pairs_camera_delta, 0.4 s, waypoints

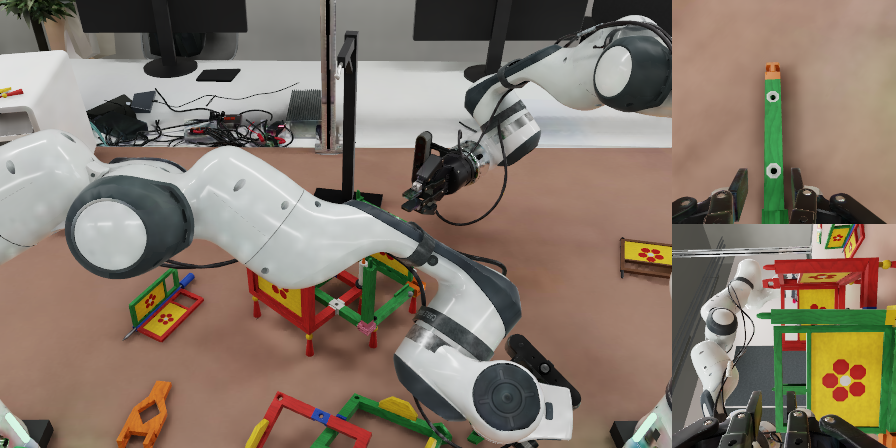R 142 -43 1114, -67 42 -61, -2 82 58, 21. L 254 307 929, 23 34 91, 62 67 -41, 36. Camera 817, 1 -81 -59

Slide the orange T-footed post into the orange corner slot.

R: position x=+0 y=+0 z=+1 rotation rx=+0.0 ry=+0.0 rz=-0.4 grip=-1 | L: position x=+0 y=+2 z=-1 rotation rx=-0.1 ry=+0.0 rz=-0.6 grip=+1
